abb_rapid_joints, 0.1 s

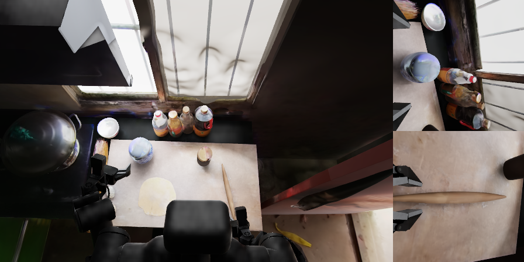R joints 43 -54 32 -131 -45 17 -43, 158 -191 40, 56 11 -82, 19 -98 0, 39. L joints 22 9 25 -151 -12 71 -51, 361 332 260, 78 -23 -58, -26 -97 3, 107. Camera 77 7 1286, 39 0 -92, 2 -100 1
T_ROB_R: MoveAbsJ [43.1,-53.6,31.8,-131.0,-45.4,16.5,-42.9], vmax, fine, tool0;
T_ROB_R: g_MoveTo 38.9;
T_ROB_L: MoveAbsJ [21.7,8.8,25.2,-150.8,-12.4,71.2,-51.0], vmax, fine, tool0;
T_ROB_L: g_MoveTo 106.6;

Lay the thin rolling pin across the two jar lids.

T_ROB_R: MoveAbsJ [41.9,-52.5,32.2,-129.7,-45.2,17.1,-42.2], vmax, fine, tool0;
T_ROB_R: g_MoveTo 38.4;
